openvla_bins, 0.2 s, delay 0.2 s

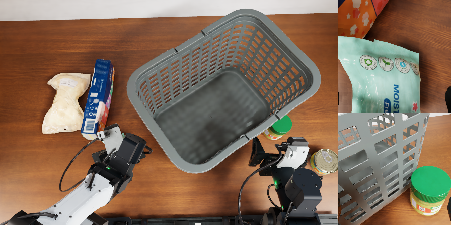R 285 80 775, -3 -75 67, 99 6 11, 97. L -159 111 884, -21 -24 95, 93 -35 11, 97. Camera 895, -1 -36 -93

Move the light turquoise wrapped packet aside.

128 128 128 128 128 128 255 128 128 128 129 128 128 222
